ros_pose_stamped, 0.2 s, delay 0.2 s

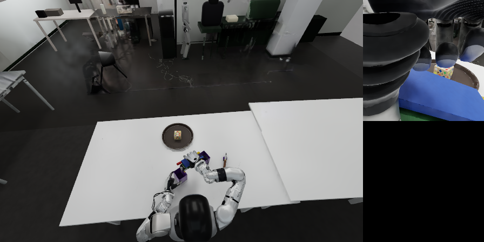R 311 -11 194, 10 11 -99, -86 -48 -14, 54, tips -11 -70 134, -11 -137 131, 4 -79 86, 19 -84 84, 33 -87 74. L 263 68 60, 45 -80 -39, 87 49 0, 69, tips -18 59 138, -20 143 132, -1 79 85, 14 83 83, 28 83 77. Camera -73 42 1062, 64 -2 -77, -6 -100 -2
right_pose: {position: {x: 0.3115, y: -0.0114, z: 0.1937}, orientation: {x: -0.861, y: 0.502, z: -0.017, w: 0.074}}
right_gripper: {position: 0.0536}
right_thumb: {thumb_x: -0.0106, thumb_y: -0.0697, thumb_z: 0.1339}
right_index: {index_x: -0.0111, index_y: -0.1369, index_z: 0.1314}
right_middle: {middle_x: 0.0038, middle_y: -0.0794, middle_z: 0.0859}
right_ring: {ring_x: 0.0186, ring_y: -0.0836, ring_z: 0.0837}
right_little: {little_x: 0.0333, little_y: -0.0874, little_z: 0.0737}
left_pose: {position: {x: 0.2632, y: 0.0678, z: 0.0601}, orientation: {x: 0.420, y: 0.721, z: -0.279, w: 0.476}}
left_gripper: {position: 0.0693}
left_thumb: {thumb_x: -0.0182, thumb_y: 0.0589, thumb_z: 0.1378}
left_index: {index_x: -0.0203, index_y: 0.1429, index_z: 0.1315}
left_middle: {middle_x: -0.0010, middle_y: 0.0792, middle_z: 0.0851}
left_ring: {ring_x: 0.0139, ring_y: 0.0826, ring_z: 0.0832}
left_little: {little_x: 0.0283, little_y: 0.0828, little_z: 0.0767}

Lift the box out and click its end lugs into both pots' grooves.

right_pose: {position: {x: 0.3208, y: -0.0185, z: 0.1789}, orientation: {x: -0.858, y: 0.502, z: -0.097, w: 0.046}}
right_gripper: {position: 0.0102}
right_thumb: {thumb_x: -0.0107, thumb_y: -0.0694, thumb_z: 0.1339}
right_index: {index_x: -0.0109, index_y: -0.1360, index_z: 0.1315}
right_middle: {middle_x: 0.0038, middle_y: -0.0794, middle_z: 0.0860}
right_ring: {ring_x: 0.0186, ring_y: -0.0836, ring_z: 0.0839}
left_pose: {position: {x: 0.2630, y: 0.0694, z: 0.0571}, orientation: {x: 0.415, y: 0.727, z: -0.277, w: 0.472}}
left_gripper: {position: 0.0272}
left_thumb: {thumb_x: -0.0183, thumb_y: 0.0584, thumb_z: 0.1378}
left_index: {index_x: -0.0201, index_y: 0.1425, index_z: 0.1317}
